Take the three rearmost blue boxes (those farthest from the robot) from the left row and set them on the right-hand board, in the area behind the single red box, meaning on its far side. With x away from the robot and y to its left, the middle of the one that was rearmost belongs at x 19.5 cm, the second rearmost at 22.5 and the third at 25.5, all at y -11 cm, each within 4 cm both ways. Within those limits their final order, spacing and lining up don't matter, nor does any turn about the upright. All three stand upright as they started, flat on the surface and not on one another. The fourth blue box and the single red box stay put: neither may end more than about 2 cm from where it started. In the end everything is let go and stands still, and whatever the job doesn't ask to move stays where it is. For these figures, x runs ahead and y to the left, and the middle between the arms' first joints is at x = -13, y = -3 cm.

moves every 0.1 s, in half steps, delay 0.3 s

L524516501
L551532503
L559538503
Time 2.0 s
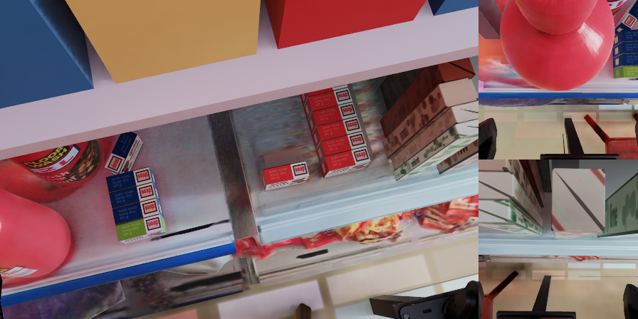C576 R597647287491590543598499522098 L421648249489589545597501523098

L556538506504492501500
L548540515506486501500
L553548520504486501500
L547548529506482499500
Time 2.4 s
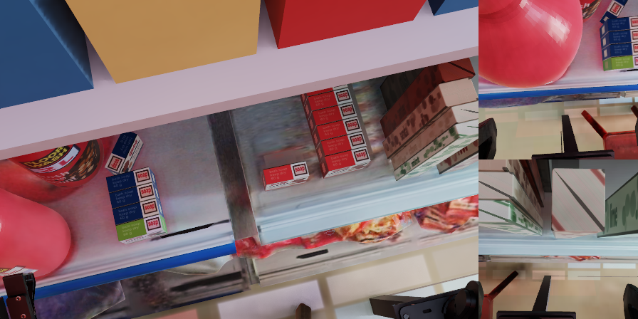C576 R597647287491590543598499522098 L430653249492589544599501517098

L541548536508480500500
L538548539510478500500
L537550545510480500500
L535550553510482500500
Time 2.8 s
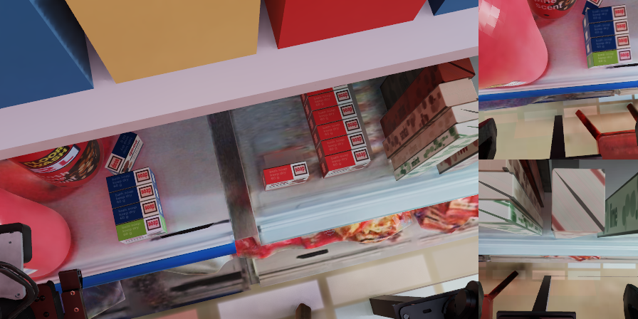C576 R597647287491590543598499522098 L441662251493590544599501514098

L532550558510482502500
L529552564510486500500
L528552566510488500500
L526552567510490500500
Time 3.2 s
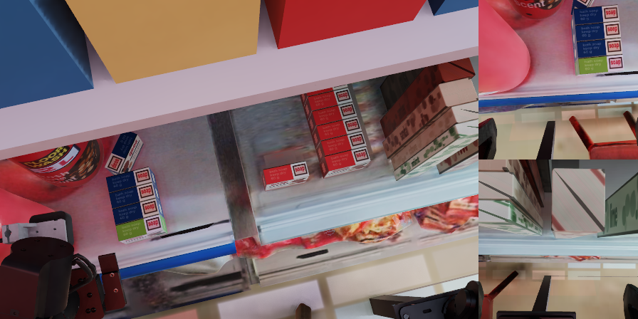C576 R597647287491590543598499522098 L448670255491589545599501517098

L527548572512492501500
L523548573510492500500
L518542566510494500500
L514532554510496500500
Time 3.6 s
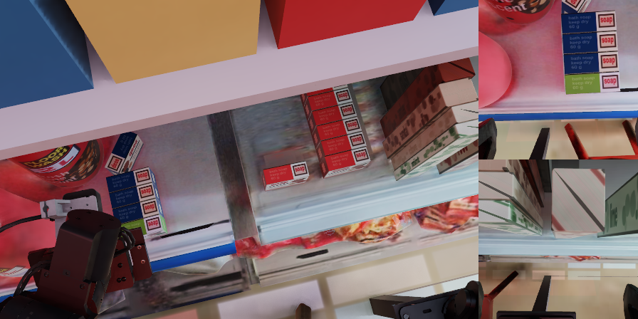C576 R597647287491590543598499522098 L454682265489589544598502520098

L510524545508496500500
L508520539508496502500
L505520534506496501500
L503518525
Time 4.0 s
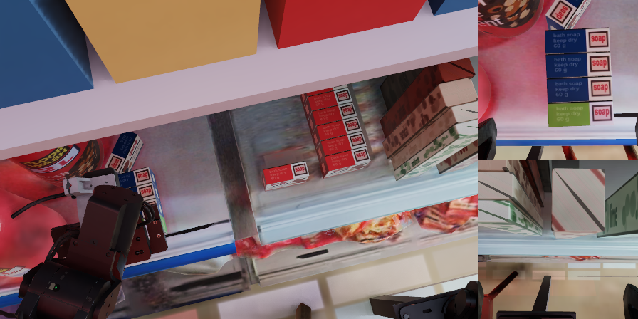C576 R597647287491590543598499522098 L457690274489588546598501522098

L501516521
L500516518
L498516516
L497516514
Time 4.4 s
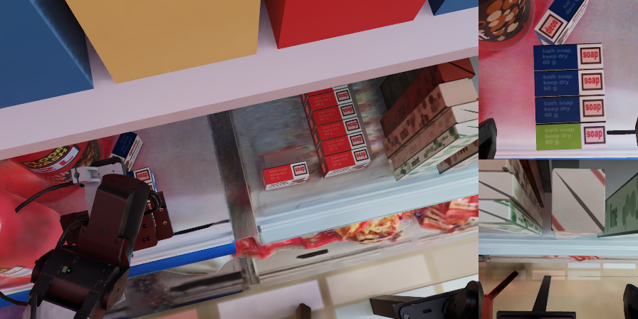C576 R597647287491590543598499522098 L459692278489587548598500522098

L497516512
L496512507
L495510503
L494506501
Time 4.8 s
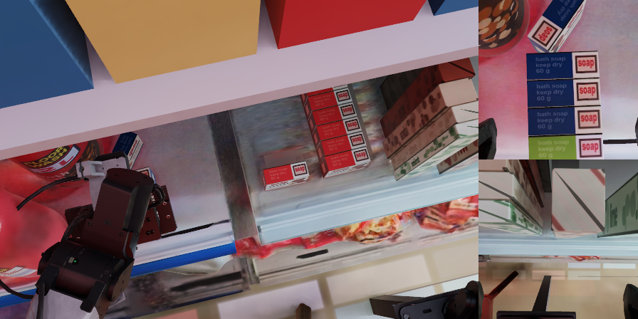C576 R597647287491590543598499522098 L460694281489587548598500522098

L494508499
L495508497
L495508497
L493506496
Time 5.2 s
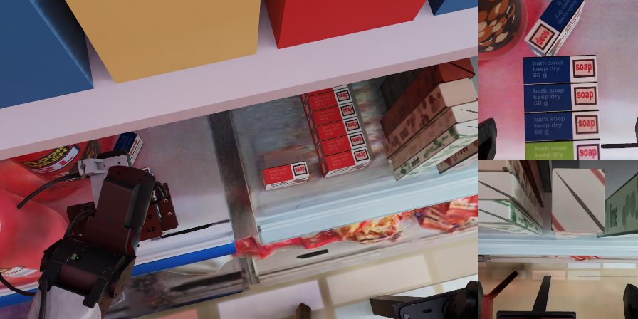C576 R597647287491590543598499522098 L460694282489587549598499522098

L494504499
L496502499
hold
hold
hold
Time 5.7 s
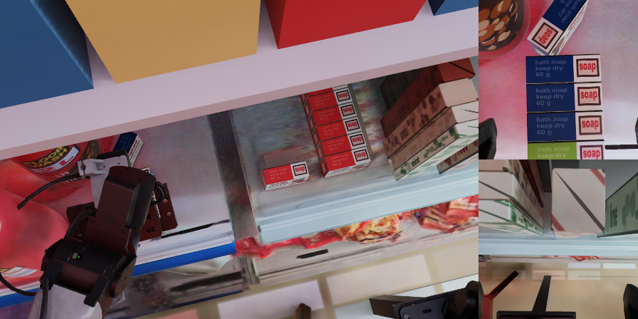C576 R597647287491590543598499522098 L459695282488587548597501523098

L498518508
L496532518
L497540522
L496532526500500500500
L499514524
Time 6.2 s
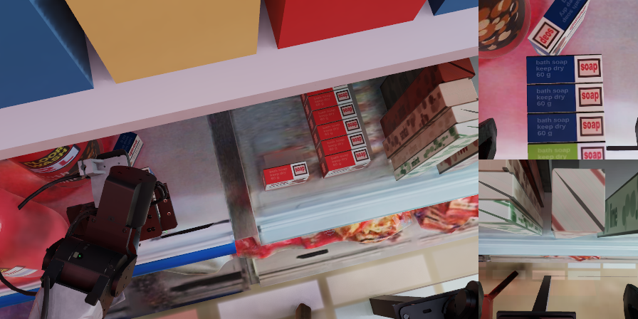C576 R597647287491590543598499522098 L459695282488587548597501523098

L500508520
L500508516
L499512514
L499516512
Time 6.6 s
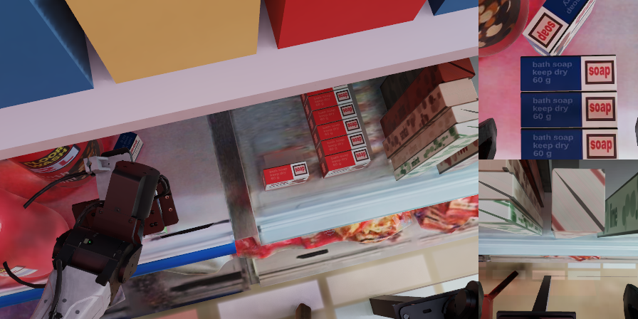C576 R597647287491590543598499522098 L458703284486588546597503525098

L499518512
L499516512
L500512510
L500506508
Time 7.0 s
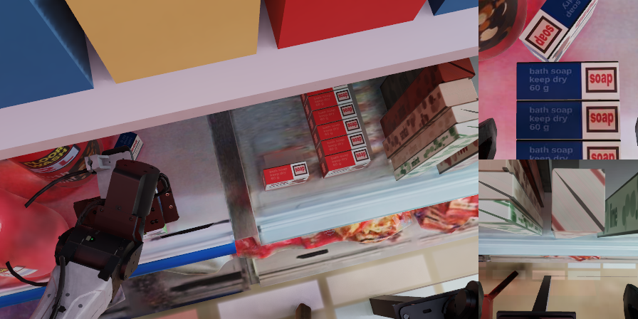C576 R597647287491590543598499522098 L458704285486587547597502525098

L501500506
L501498506
L501500504
hold
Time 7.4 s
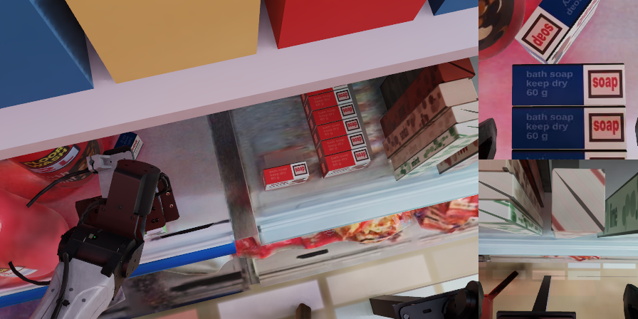C576 R597647287491590543598499522098 L458707286486587547597502525098

hold
hold
hold
hold
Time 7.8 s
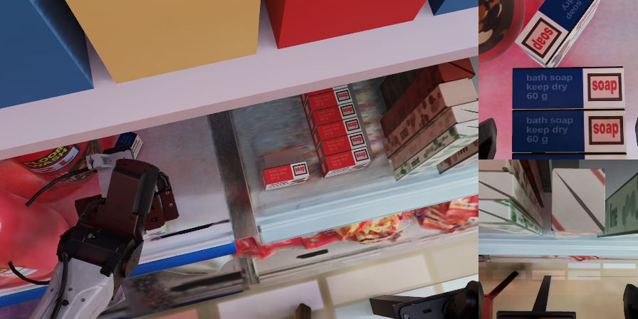C576 R597647287491590543598499522098 L458706286486587547597502525098

hold
hold
hold
L498500500500498500495
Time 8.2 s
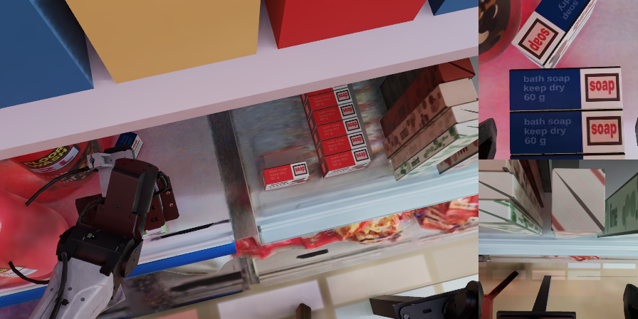C576 R597647287491590543598499522098 L458707287487587547597502523098

L498500500500498500495
L498500500500498500493
L500500500500498500493
L500500500500498500493
L500500500500498500493
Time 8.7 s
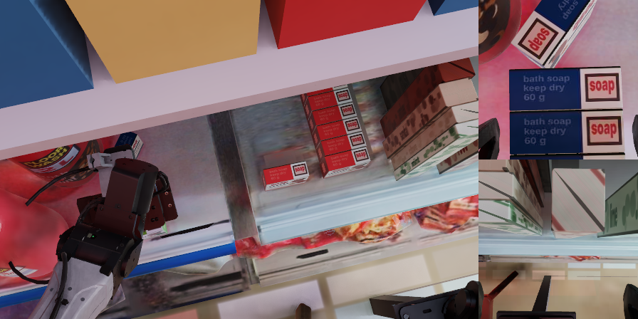C576 R597647287491590543598499522098 L458707287487587547597502523093

L500498500502498500493
L500498500502498500493
L500498500502498500493
L500498500502500500493
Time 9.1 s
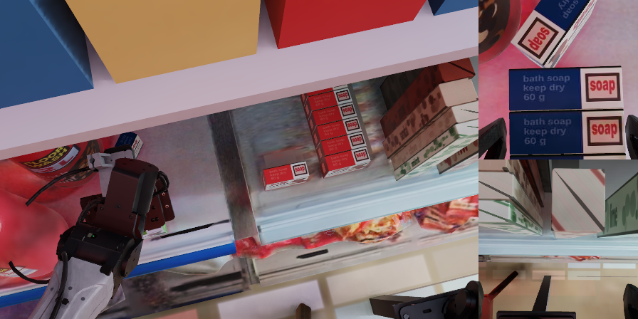C576 R597647287491590543598499522098 L458707286487587547597502523083

L500498500502500500493
L498498500500500500493
L500498500500500500493
L500498500500500500493
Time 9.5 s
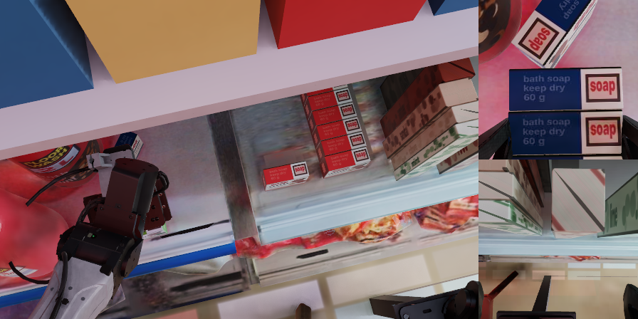C576 R597647287491590543598499522098 L458707287487587547597501524073

L500498500500500500493
L498498500500500500493
L500498500500500500495
L500498500500500500506
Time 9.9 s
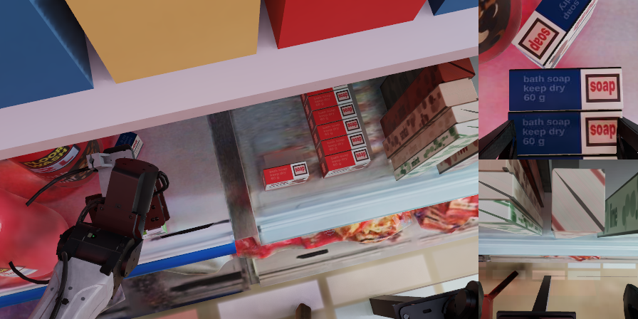C576 R597647287491590543598499522098 L458707287487587547597501524068

L500480500
L500464500
L500434500
L503404503
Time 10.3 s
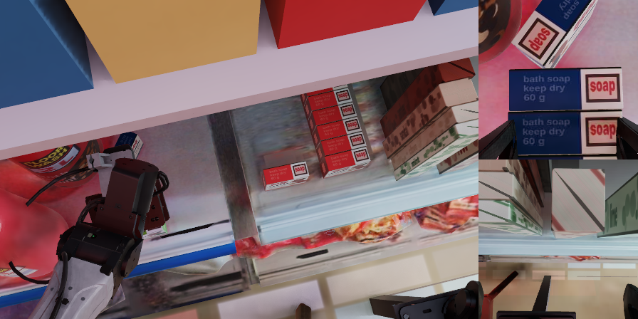C576 R597647287491590543598499522098 L458707287487587547597501524067

L519382508
L528378510
L522416503
L513452499
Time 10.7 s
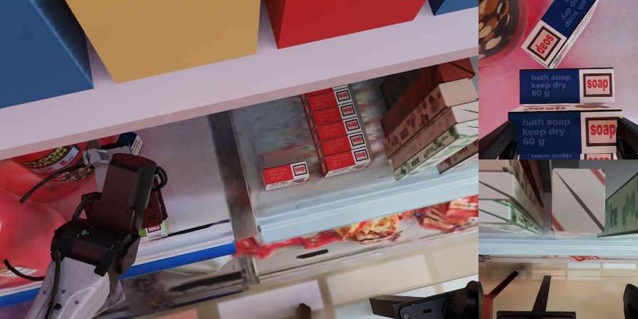C576 R597647287491590543598499522098 L458702286487588545597502524067

L500484492
L499488494
L502486502
L503484505
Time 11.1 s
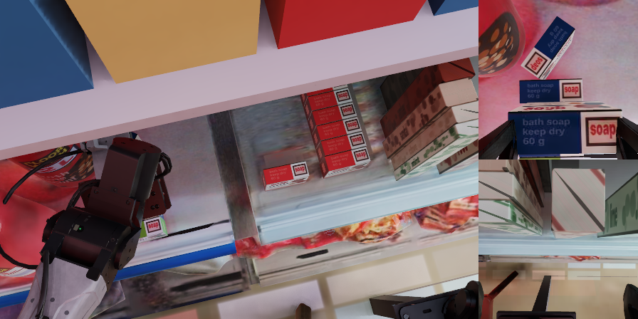C576 R597647287491590543598499522098 L461688288487587548597501524067

L505482507
L504482509
L505486507
L503492505
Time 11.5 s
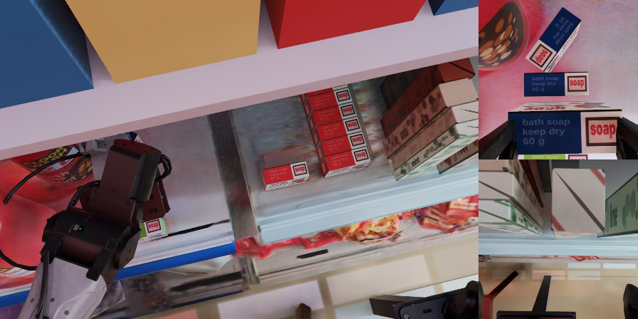C576 R597647287491590543598499522098 L461689287486588545597503525067

L502496500
hold
hold
hold
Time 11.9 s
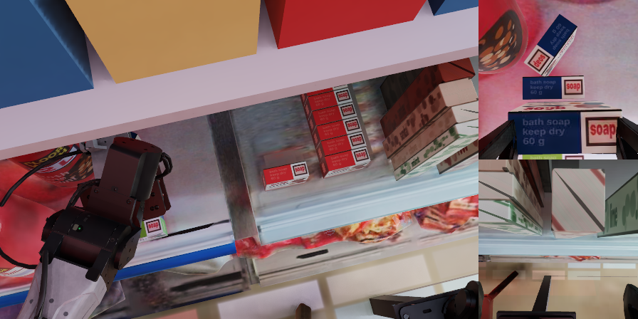C576 R597647287491590543598499522098 L461687288487587547597502525067

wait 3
L525500518
L549498536
L562502545
L563514547496500501500
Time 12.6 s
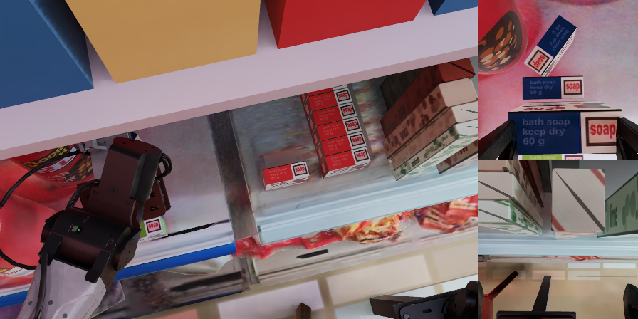C576 R597647287491590543598499522098 L461687288487587547597501525067

L560522544493498503500
L560520544493498503500
L564518545495498503500
L562520543493498505500
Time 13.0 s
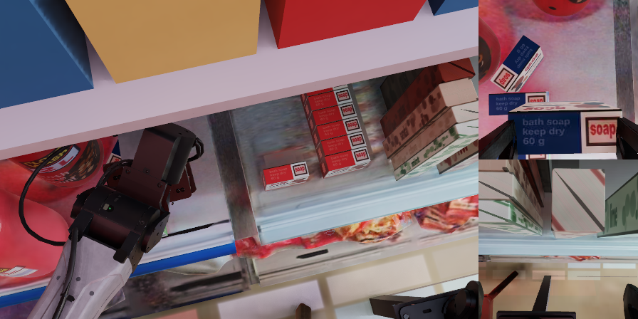C576 R597647287491590543598499522098 L472684295489586550597499522067

L560520542493498505500
L560524542492498506500
L560526542490498506500
L557528539490498506500
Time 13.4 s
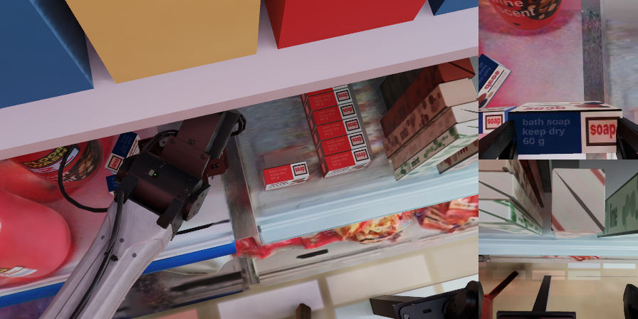C576 R597647287491590543598499522098 L484683304490585551598498521067

L559534540490498506500
L557540537490498508500
L555544537490498510500
L552562532488500510500
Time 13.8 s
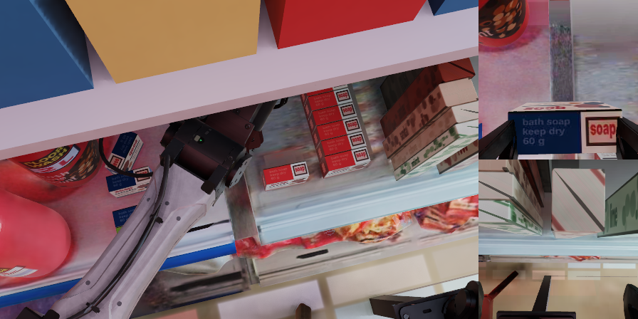C576 R597647287491590543598499522098 L495682312491585552598497521067

L547578529488498510500
L539588525488498510500
L523594515488498510500
L509590506490498510500
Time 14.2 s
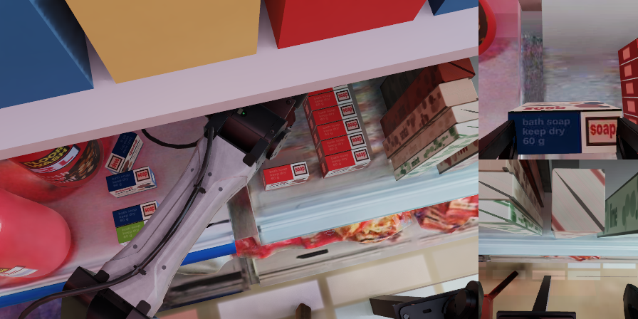C576 R597647287491590543598499522098 L507683320492584553598496520067

L498580500490498508500
L498574502492498506500
L498578502492498506500
L498572500492500506500
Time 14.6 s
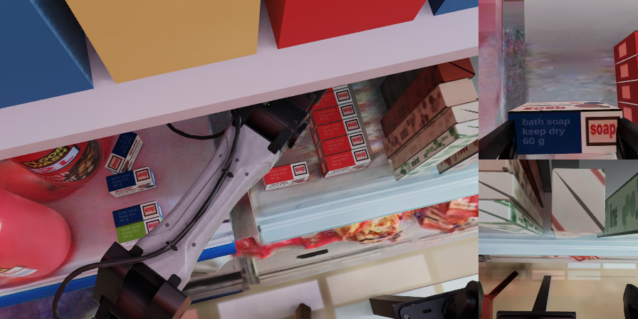C576 R597647287491590543598499522098 L513692323491586551598498520067

L496570499492500508500
L495570497492500508500
L495570497492500508500
L493574494490500508500
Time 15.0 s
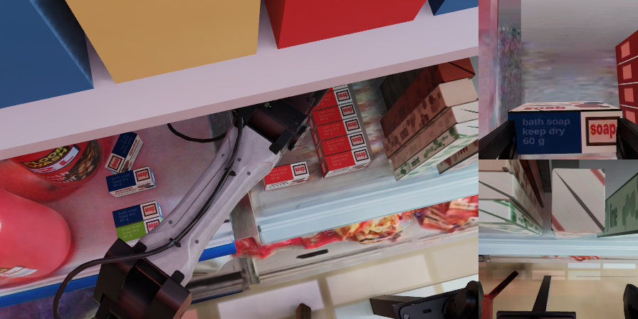C576 R597647287491590543598499522098 L513695324491585551598498521067

L493570494492500508500
L495566495492500508500
L493560494492500508500
L493554494492500508500
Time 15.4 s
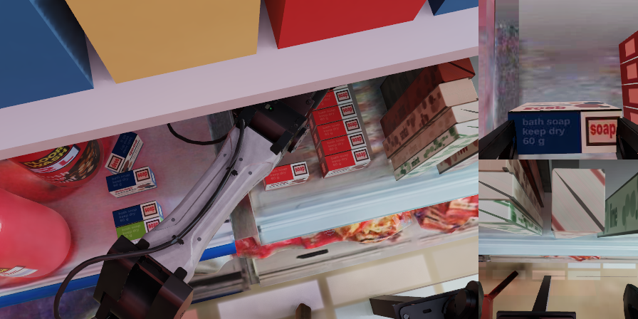C576 R597647287491590543598499522098 L514698324491585551598498521067

L491552494492500508500
L492554492490500508500
L492554492490500508500
L492548492490500508500
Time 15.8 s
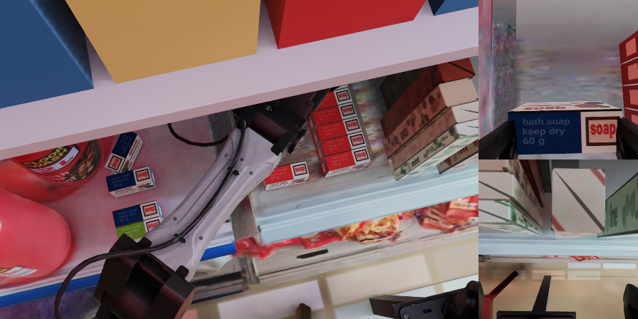C576 R597647287491590543598499522098 L514699325491585552598497521067

L493534494492500506500
L495514497
L496498499
L496494499
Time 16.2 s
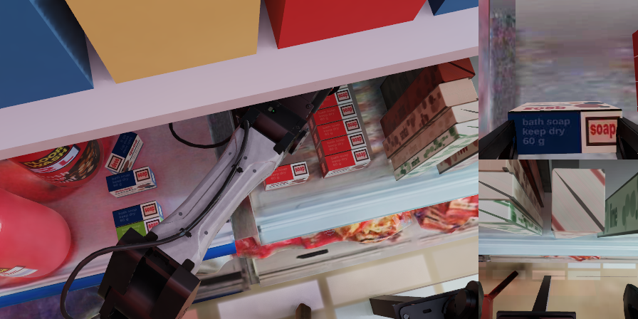C576 R597647287491590543598499522098 L513705324489587549598501521067

L496494499
L496494499
L498494500
L498496500
L498494500
L498496500
L498496500
L498494500
L500494500500500500525
L500496500500500498525
L502496500500500498516
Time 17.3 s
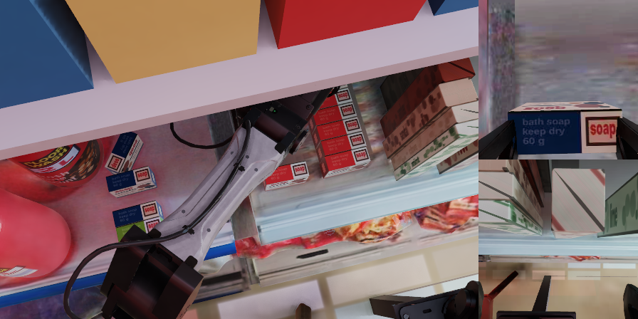C576 R597647287491590543598499522098 L513707324488587548598502521067

L503498503
L506498501
L505498503
L507462495
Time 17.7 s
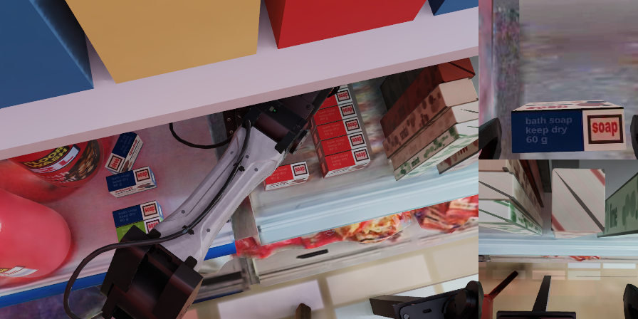C576 R597647287491590543598499522098 L512706323487587547598503521091

L507428487
L484420472502500498500
L460434452
L444452440500500502500
L436462449506500499500
L435476459513500497500
